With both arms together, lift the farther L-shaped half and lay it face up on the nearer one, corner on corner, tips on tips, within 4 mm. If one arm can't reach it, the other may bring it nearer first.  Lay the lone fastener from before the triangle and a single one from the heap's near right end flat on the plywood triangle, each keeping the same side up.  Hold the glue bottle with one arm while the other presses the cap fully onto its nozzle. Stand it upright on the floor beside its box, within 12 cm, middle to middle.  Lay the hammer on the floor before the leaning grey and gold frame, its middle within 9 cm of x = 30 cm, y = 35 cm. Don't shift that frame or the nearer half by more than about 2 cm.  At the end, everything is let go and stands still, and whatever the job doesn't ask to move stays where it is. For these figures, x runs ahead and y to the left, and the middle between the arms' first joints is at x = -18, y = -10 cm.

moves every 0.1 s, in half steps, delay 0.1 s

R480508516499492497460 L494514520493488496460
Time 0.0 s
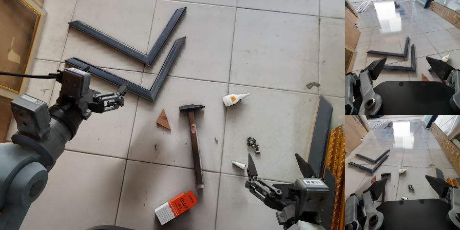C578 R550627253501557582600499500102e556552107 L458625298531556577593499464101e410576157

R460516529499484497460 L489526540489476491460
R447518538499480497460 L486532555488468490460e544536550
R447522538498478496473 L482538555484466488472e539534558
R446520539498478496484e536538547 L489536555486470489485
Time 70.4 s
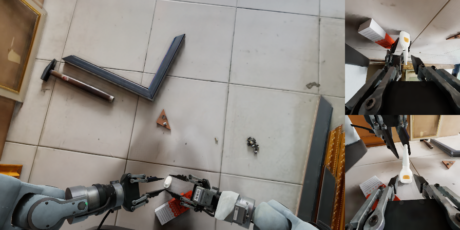C578 R490678230413539529531499595045e590572176 L488662230576563514483498599027e384544249

R523492493 L483468494
R519490493e510492478 L490470494
R520484491e512490474 L487466494
R526486493 L484468495
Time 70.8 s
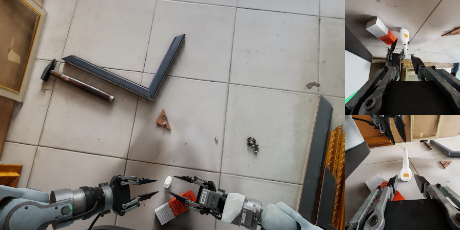C578 R495676228412539529531499595047e593570174 L483655229576563514483498599027e378537247

R518490495 L492476495
R515490495 L497488498
R515490495 L499496497
R514490497
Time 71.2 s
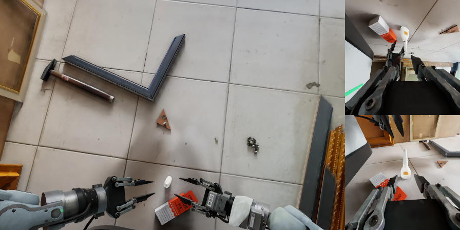C578 R498674227413539529531499595047e596568172 L482652229576563514483499599027e376534247

R512490496e505494482
R512490496e504496479
R514492497
R510494499
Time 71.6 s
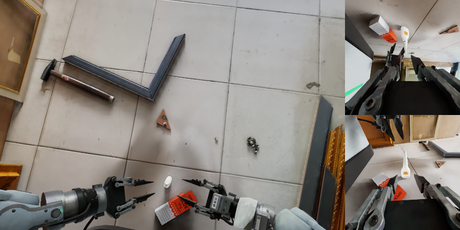C578 R500672227412538529531499595047e597566169 L482652229577563514484499599027e376534247

R504498498
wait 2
R504502498
R504502498
R504500500
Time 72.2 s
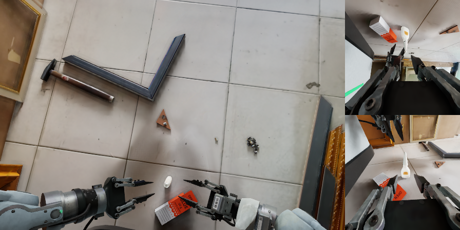C578 R500671226412539529531499595047e598566169 L482652229576563514484499599027e376534247

hold
hold
hold
hold
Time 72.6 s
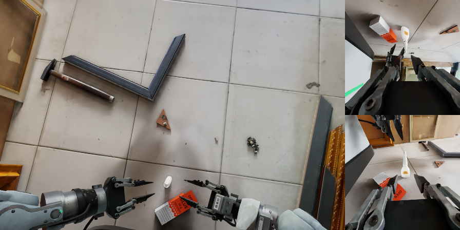C578 R501671226413539529531499595047e598566169 L482652229576563514484499599027e376534247

hold
hold
hold
hold
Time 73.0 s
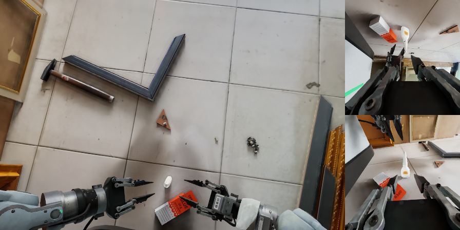C578 R501671226413539529531499595047e598566169 L482652229576563514484499599027e376534247

hold
hold
hold
hold
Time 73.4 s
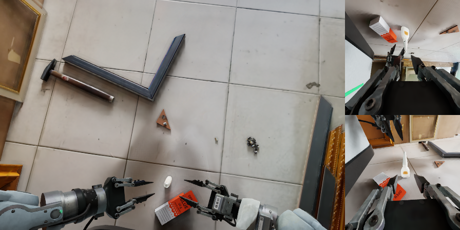C578 R501671226413539529532499595047e598566169 L482652229576563514484499599027e376534247

hold
hold
hold
hold
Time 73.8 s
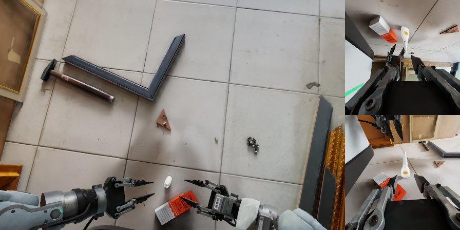C578 R501671226413539529532499595047e598566169 L482652229576563514484499599027e376534247

done
